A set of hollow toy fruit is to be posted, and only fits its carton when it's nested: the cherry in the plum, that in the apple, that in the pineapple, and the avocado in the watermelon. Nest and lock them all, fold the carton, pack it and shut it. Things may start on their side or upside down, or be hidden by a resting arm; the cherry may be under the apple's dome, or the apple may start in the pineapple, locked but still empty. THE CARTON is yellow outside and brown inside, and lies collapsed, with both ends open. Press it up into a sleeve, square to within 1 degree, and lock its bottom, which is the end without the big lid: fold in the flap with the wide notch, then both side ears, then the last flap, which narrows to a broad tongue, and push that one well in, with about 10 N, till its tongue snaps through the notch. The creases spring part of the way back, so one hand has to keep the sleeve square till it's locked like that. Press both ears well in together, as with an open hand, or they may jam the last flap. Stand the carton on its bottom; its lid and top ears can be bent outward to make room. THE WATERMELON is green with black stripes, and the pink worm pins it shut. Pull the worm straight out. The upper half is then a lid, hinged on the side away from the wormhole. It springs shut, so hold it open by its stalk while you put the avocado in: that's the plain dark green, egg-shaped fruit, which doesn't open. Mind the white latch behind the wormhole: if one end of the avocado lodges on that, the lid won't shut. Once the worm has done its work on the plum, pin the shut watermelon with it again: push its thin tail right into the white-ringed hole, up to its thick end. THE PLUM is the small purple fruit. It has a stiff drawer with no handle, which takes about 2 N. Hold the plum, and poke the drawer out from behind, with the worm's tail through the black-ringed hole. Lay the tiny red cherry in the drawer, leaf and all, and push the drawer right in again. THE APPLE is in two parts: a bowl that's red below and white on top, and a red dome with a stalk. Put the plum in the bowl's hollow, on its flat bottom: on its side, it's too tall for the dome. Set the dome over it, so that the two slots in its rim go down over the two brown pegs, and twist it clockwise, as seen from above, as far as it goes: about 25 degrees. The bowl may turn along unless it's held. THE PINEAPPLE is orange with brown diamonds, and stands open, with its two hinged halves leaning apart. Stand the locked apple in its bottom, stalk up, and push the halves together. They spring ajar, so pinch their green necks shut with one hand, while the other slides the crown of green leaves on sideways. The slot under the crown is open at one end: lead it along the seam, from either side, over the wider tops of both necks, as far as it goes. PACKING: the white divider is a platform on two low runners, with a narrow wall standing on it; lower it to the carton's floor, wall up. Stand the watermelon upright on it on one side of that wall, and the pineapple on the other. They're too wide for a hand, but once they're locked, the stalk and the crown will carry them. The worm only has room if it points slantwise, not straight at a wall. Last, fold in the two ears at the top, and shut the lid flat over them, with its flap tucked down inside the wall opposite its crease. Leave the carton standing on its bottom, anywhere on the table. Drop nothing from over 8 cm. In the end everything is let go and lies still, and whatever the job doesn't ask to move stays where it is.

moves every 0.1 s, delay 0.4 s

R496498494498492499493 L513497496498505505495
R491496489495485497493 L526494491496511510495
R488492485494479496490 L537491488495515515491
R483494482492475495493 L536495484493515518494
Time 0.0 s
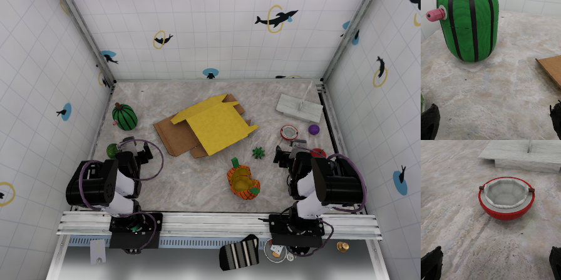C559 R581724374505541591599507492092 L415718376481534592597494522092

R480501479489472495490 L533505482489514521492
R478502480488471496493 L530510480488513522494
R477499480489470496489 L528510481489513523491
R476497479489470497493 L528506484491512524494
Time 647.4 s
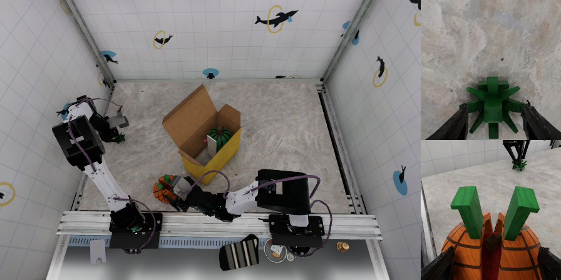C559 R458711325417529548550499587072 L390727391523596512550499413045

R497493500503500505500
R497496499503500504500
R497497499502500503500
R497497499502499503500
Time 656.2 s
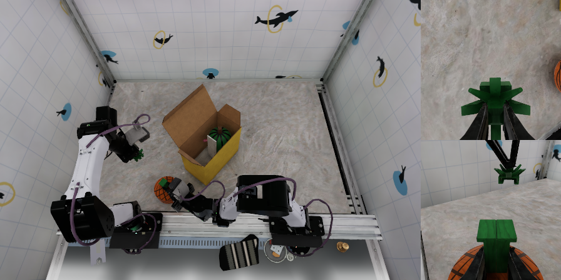C559 R454706326417508556556499583018 L428695352517596521571503430013

L516501472494484501490
L509502478495485501490
L506504484496486501490
L506505489497488500490
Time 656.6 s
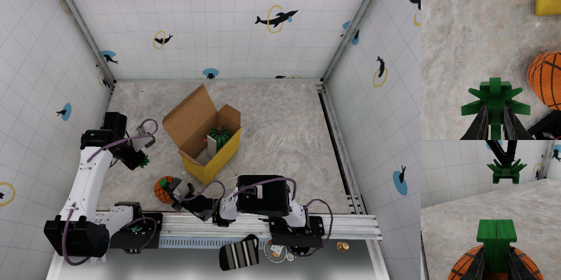C559 R454706326417508556556499583018 L435691344517596522575502434013

L508504492499491500490
L507504494500492500490
L504508495499494501490
L502511496498495501490
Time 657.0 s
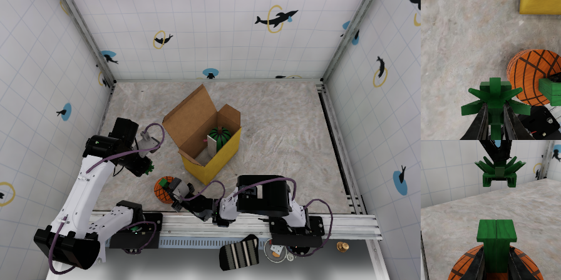C559 R454706326417508556556499583018 L440689337515597521580500440013

L500513496498497502490
L501514496498498502490
L501513497
L500511499
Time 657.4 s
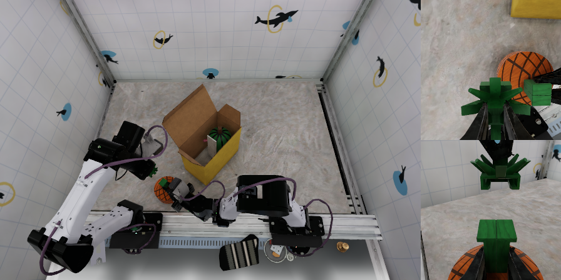C559 R454706326417508556556499583018 L444689334516596522582499442013

L498509501499497501490
L498508502499497501490
L498507502
L498508502
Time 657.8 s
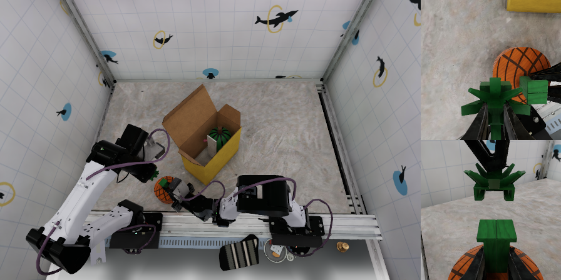C559 R454706326417508556556499583018 L445691332515597520581499442013

L498508502
L499506502
L500503504
L501501505
L501501504
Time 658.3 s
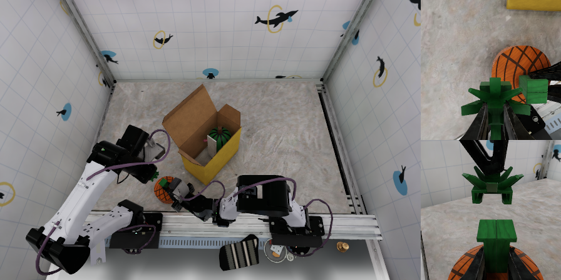C559 R454706326417508556556499583018 L445692332515597519581499442013

L501500503
L501500502
hold
hold
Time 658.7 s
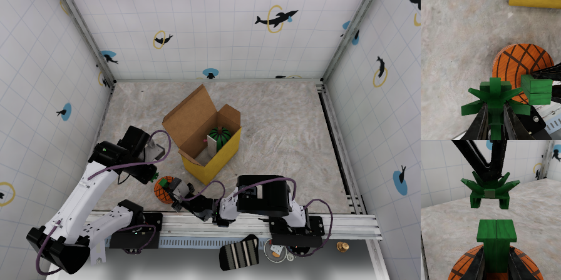C559 R454706326417508556556499583018 L444693332514597518582499443013

hold
hold
L502501499500499500490
L505502499501497500490
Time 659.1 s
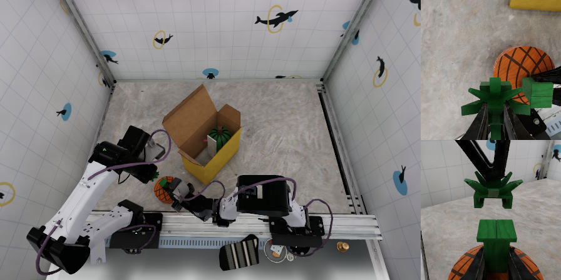C559 R454706326417508556556499583018 L444693332514597519583499444013

L507503498
L507504497
L504502498
L504501498501499500490
L505501496501501500490
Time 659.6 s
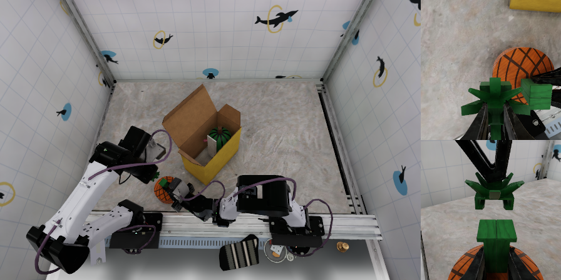C559 R454706326417508556556499583018 L445693332514597519583499444013

L505502496
L503501497
hold
hold
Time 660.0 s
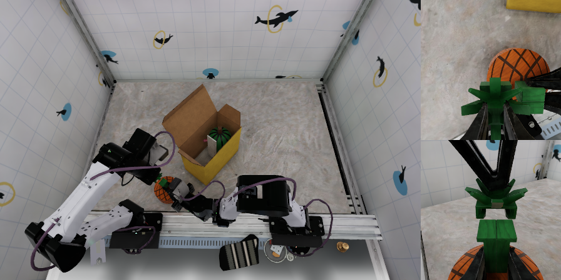C559 R454706326417508556556499583018 L447694331513597519583500445013

hold
hold
L501499499
L502499499500501500490
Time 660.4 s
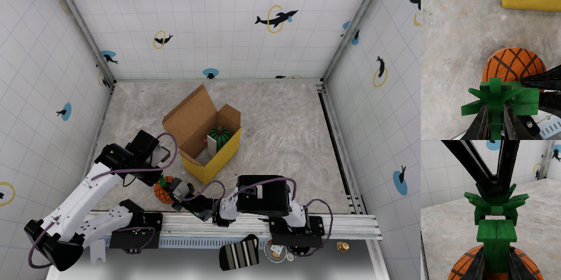C559 R454706326417508556556499583018 L448695330513597519583500444013

L502499499
L501499500500498500490
L502499499
L503499498
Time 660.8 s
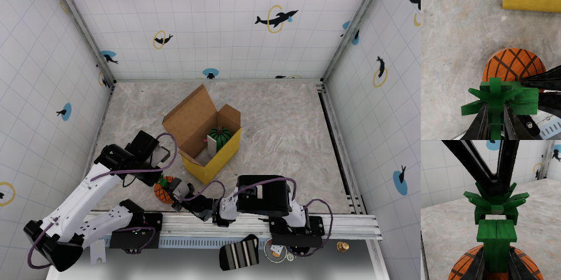C559 R454706326417508556556499583018 L448695330513597520583500444013

L504499498
L504499498500500500490
L504499499
L505499500
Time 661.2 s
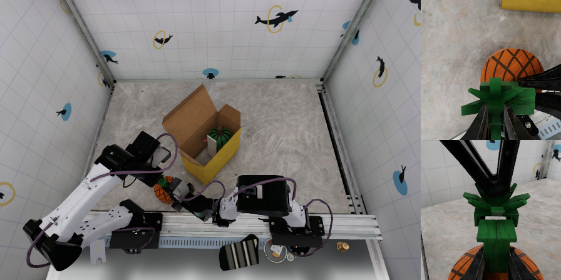C559 R454706326417508556556499583018 L449694330513597520583500444013

L505499500
L505500500
L504500499
L504500498
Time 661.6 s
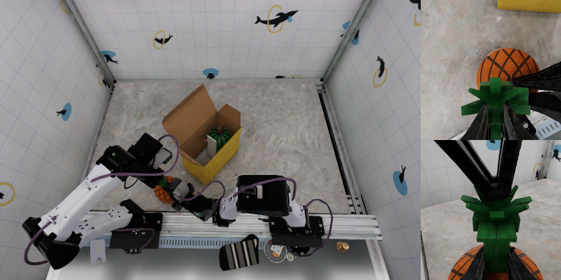C559 R454706326417508556556499583018 L450694329513597520583500444013

L503500497
L503500496
L503499495
L503499495
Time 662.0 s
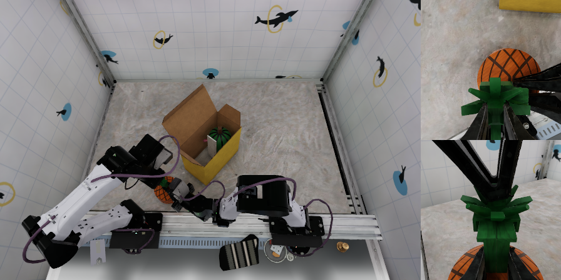C559 R454706326417508556556500583018 L450694329512597521583502445013

L504499497
L505500499
L505500499
L505500500
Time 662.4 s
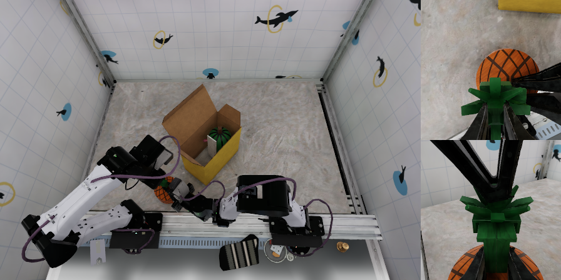C559 R454706326417508556556500583018 L451694329512597522583502444013

L505500499
L505500498
L505500497498499500490
L506500496
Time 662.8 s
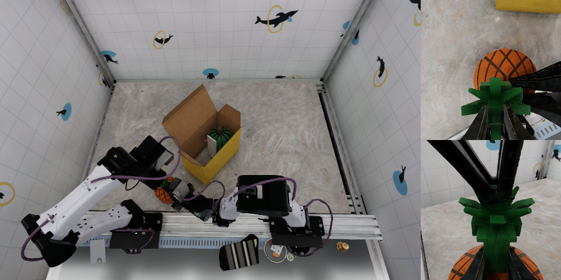C559 R454706326417508556556500583018 L451694328512597522583502444013

L506500496
L506499497
L506499497499500500490
L506499496
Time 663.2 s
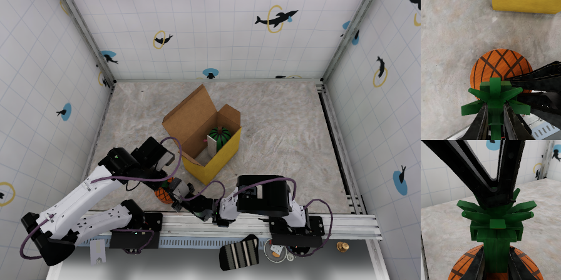C559 R454706326417508556556500583018 L453694327513597521583501444013

L505498497
L504499498
L503499498
L503499498
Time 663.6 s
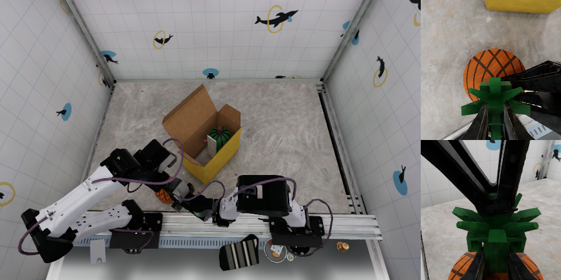C559 R454706326417508556556499583018 L454694326513597521583501444013

L503499498
L503499498
L503499498
L503498498
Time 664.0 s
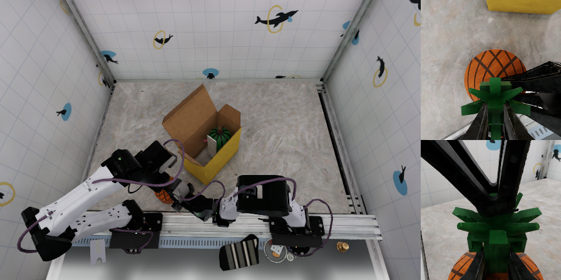C559 R454706326417508556556499583018 L454694326512597522583502444013

L503498498
L503498498
L503498498
L503498498
L503498498
L503498498
L503499499
L503500499
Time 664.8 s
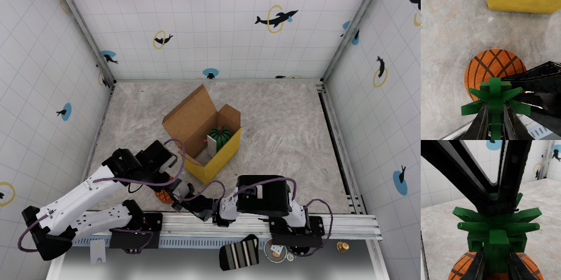C559 R454706326417508556556499583018 L454694326512597522583503444013

L502500499
L503500498
L504500498
L505500497
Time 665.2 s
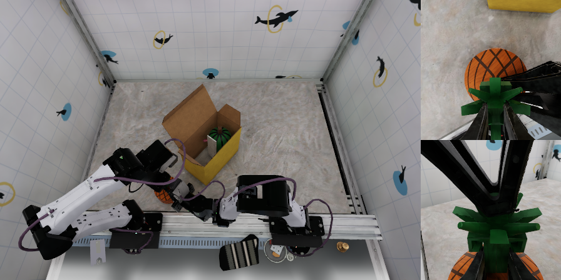C559 R454706326417508556556499583018 L455694326511597521583503445013

L506500496
L506500496
L506499496
L506499497
L506499497
L506499497499501498490
L505499497499501497490
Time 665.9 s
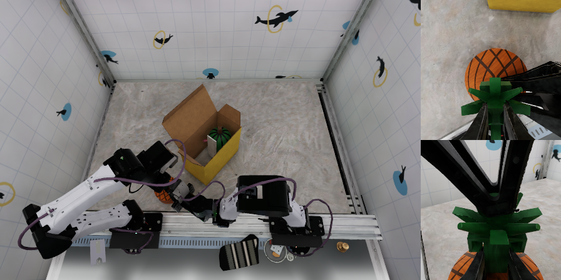C559 R454706326418508556556499583018 L455694326510597522583504445013

L505499497499501497490
L505499497498501497490
L506500497498501498490
L505500497498501498490
L505499497499501497490
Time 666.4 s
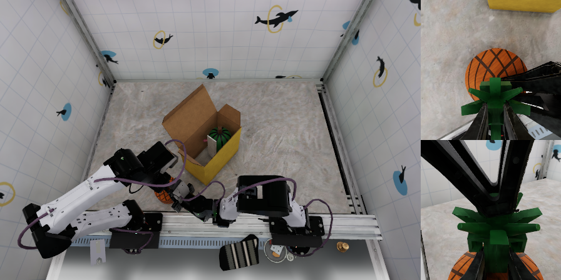C559 R454706326418508556556499583018 L455694326510597522583504445013

L505499497499501497490
L505499497499501497490
L505499498498501498490
L505499498498501497490
L504499498498502497490
L504499498499503497490
L503499499499502497490
L502499500498501497490
R500500502500500500514 L502500500498502498490
R500500502500500500505 L502500500499502498490
L502500499499502498490
R500499502
R500500502
R500500503
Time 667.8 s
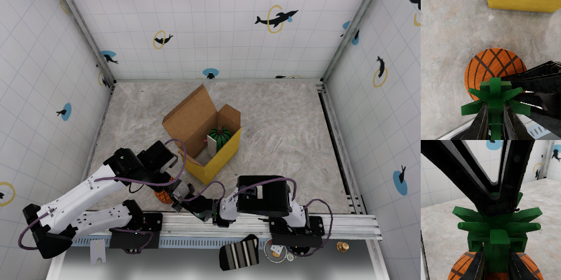C559 R454707326418509556556499583022 L455694326511597521583503445013

R500500503
R500500502499501502522
R499500501499500502522
R499499501499500502512
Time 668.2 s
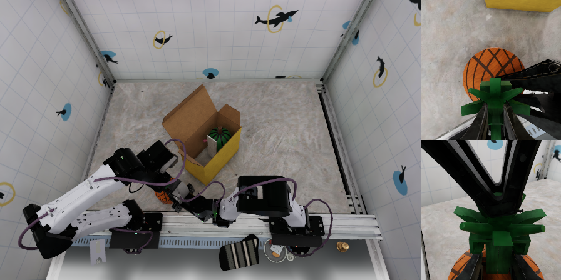C559 R454707325417509556556498583023 L455694325511597520583502445013

R499495501499500504500 L499501501
R498494500499500505500 L499501501
R499494500499500504500 L499501501
R499493501499501505500 L499501501
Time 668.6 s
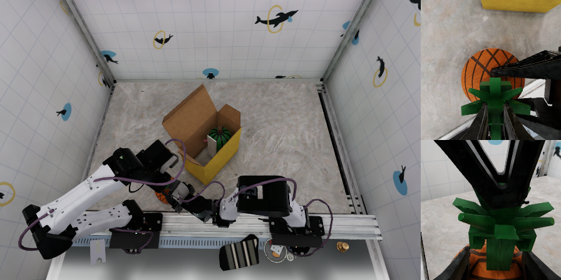C559 R454708325418511556556496583044 L456694325513597520583500444013

R500491502499502505500 L499501501
R508491497500502505500 L499501502
R516491491500502504500 L498501501
R523491488500502504500 L498501501
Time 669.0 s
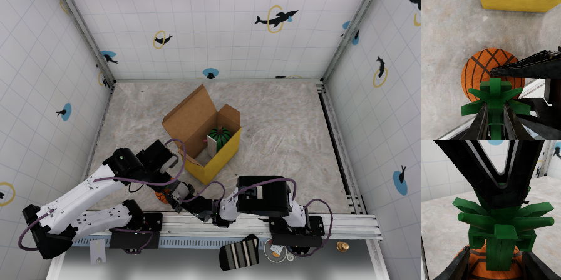C559 R454708325418511556556497583044 L456694325513597519582500443013

R526490485500502503500 L496502501
R526487483500502503500 L496502502
R524484483500501503500 L496501502
R515475490500502506500 L496502501
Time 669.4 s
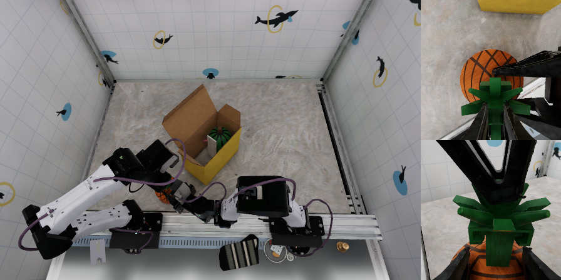C559 R456709324417510556556498583045 L456694325514597519582499443013

R506465498500503511500 L496501501
R499458503501504514500 L496501501
R498456504501504515500 L496501502
R498457504501504515500 L496501502501499502514
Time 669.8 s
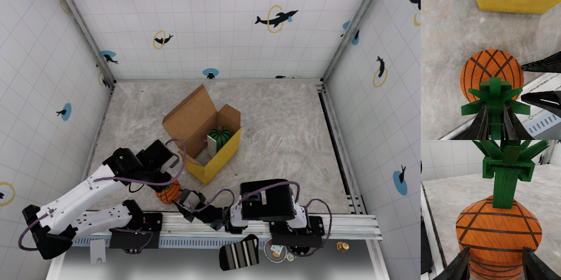C559 R465716318417519553553493585045 L457694325515597519582499443013

R498456504501504515500 L496501501501500502505
R498460503501503514500 L496501501
R497468501500502512500 L497501501
R497479500500501509500 L498501500
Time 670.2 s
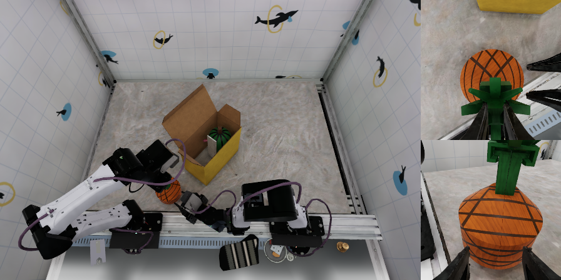C559 R466717317418520553552492585045 L456694325515597519582499443013

R498488499500500506500
R498493499500500504500
R498496499 L499500500500500501516
R498499499 L499500499500500501516
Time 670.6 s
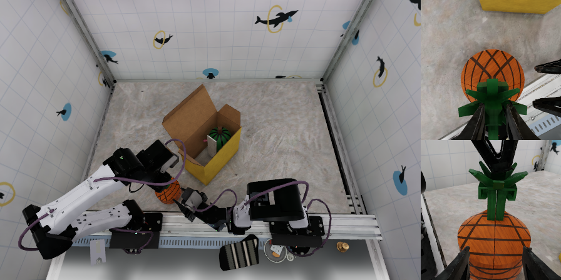C559 R466709318418513556556496583045 L456694325513597520582500443018

L499500499500500500510
R498501500
R498502500
R498501500
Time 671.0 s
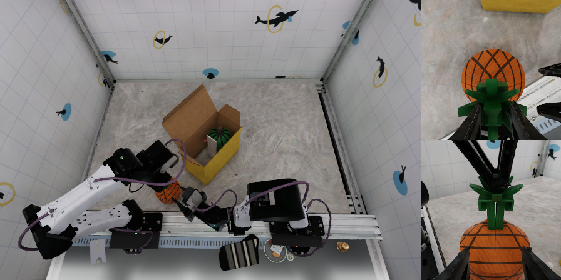C559 R466706318418509556556499583045 L456694325513597520582501443029

R498501500 L496501497498500502500
R499502500 L493502494497499503500
R499503500 L493493493497499503500
R500503500 L493485492498499503500
R500503500 L494477493
R500503500 L496473495
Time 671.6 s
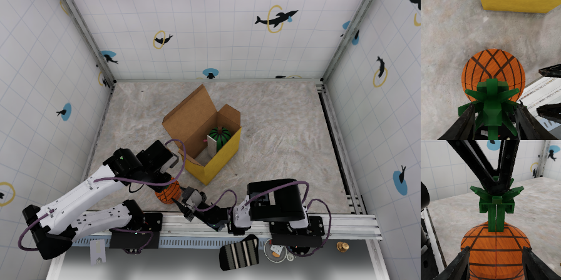C559 R465706318418508556556499583045 L456694325513597520582501443034

R500503500 L497477496
R500503500 L498482497500498500500
R500503500 L499485498
R500503500 L501485500
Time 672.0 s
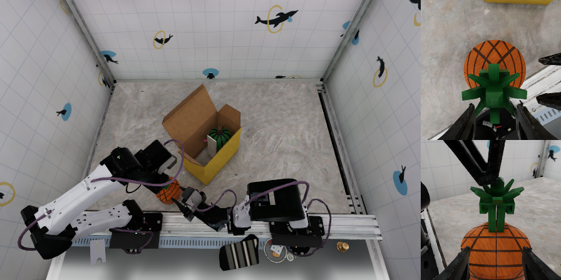C559 R465706318418508556556499583045 L454691323511598518582501443034

R500503500 L502485501501498499500
R500503500 L503485502
R500503500 L502486502502498498500
R500503500 L502488502
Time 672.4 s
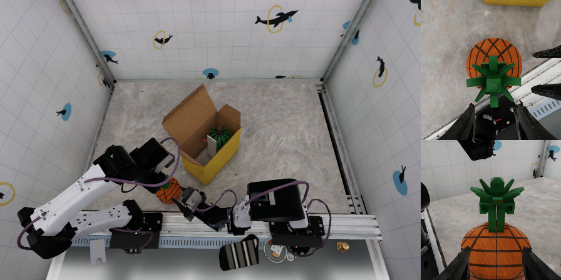C559 R465706318418508556556499583045 L453687322512597519582501442034

R500503500 L502491502
R500502499 L502493502
L501493502
L501493502
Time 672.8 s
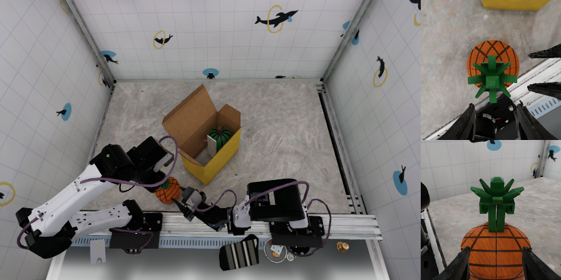C559 R465706318418508556556499583045 L454684322514597520582500442034

L501493502
L501494502
L501497501
hold
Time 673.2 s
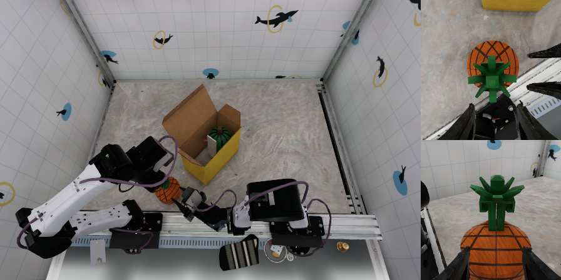C559 R465706318418509556556499583045 L454683322514597520582500442034

hold
hold
hold
R499488501497500494500 L488496509505503497493
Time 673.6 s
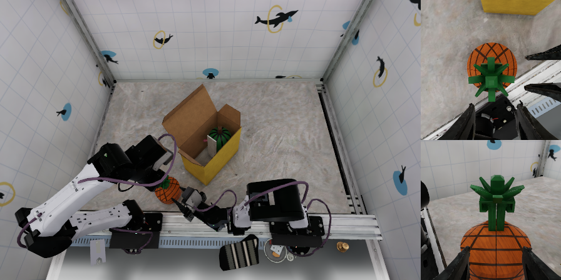C559 R465706318418509556556499583045 L454682323515597521582500443034

R498475502493500489500 L476492517509506493493
R497467502492500490500 L474492518510508493495
R496461501491501491500 L475492515512511491491
R500476503490501485500 L481494516512514490492
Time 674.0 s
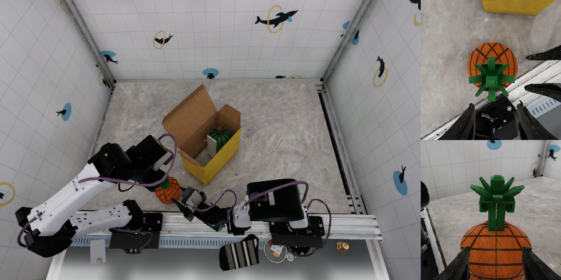C559 R465707318418510556556498583045 L454682323514597521583500444033

R503486504490501481500 L482495520513512490500
R504482505490501482494 L484495523514514490492
R505479505490501483494 L485493525517515489492
R505479505489501483500 L483491528518514489495
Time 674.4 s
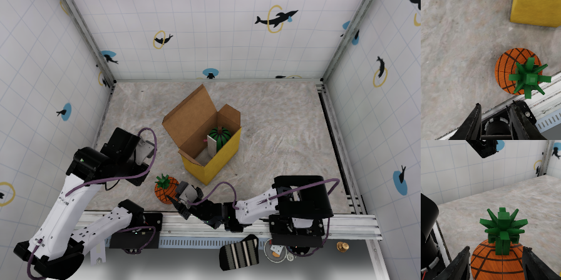C559 R462694317418518554555500583045 L441678329516593533587502450022

R507487504489502483500 L484490531519515489495
R509495503489502484500 L487489531520516490495
R511501502490502485500 L488487528520514491500
R511505502492502487500 L493485524520513494500
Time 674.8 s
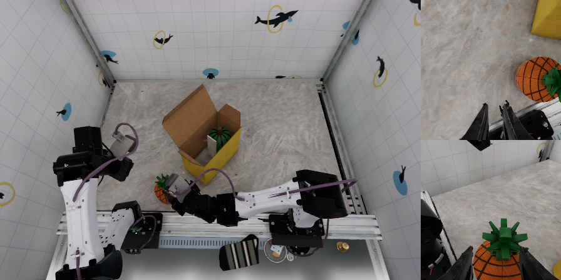C559 R460687318422535552555499583039 L429676334519588543590501457013

R508506503493502488495 L495485521518510495495
R506507503493502489495 L495485519516507496495
R504506503494502490500 L494487517514505496500
R505504503495502492500 L494488516513504496500
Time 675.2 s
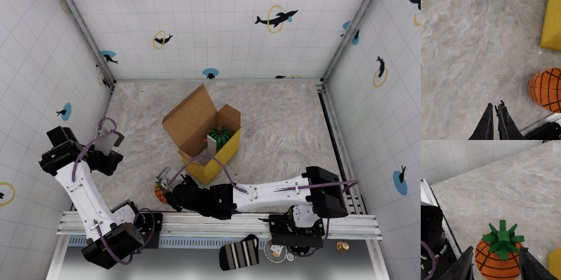C559 R460683318427548549555499583039 L422676340527583548589497454005

R504502503495502494500 L495489514512503496500
R504501504496502494500 L496489514511503497500
R503500504496502495500 L496488513511503497500
R501500505493502490500 L498489512510503497500
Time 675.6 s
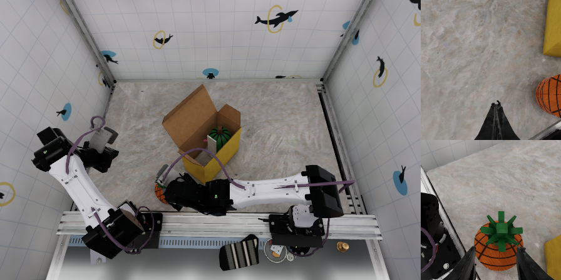C559 R461684318433558546556499583035 L418675343532579553587497451000

R501501505490502486500 L500490510510503498500
R501501505491502488500 L503491509509503498500
R508505502494502491500 L503491508509503498500
R512508500497502493500 L503491508509503498500
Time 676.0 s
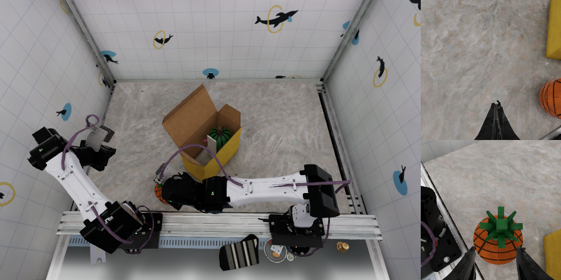C559 R461684318437565543556498583035 L415674345533577555588496452000

R509505501498502496500 L503491508509503498500
R505502502 L503492507508502498500
R503501502 L503494505506502498500
R502499502 L503496503504501498500
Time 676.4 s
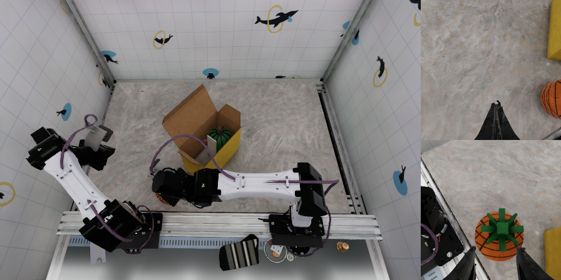C559 R459684319443573539556499583035 L415674346534576555587497451000

R501499502 L502498501
R500498502
R499497502
R499498502 L501502499
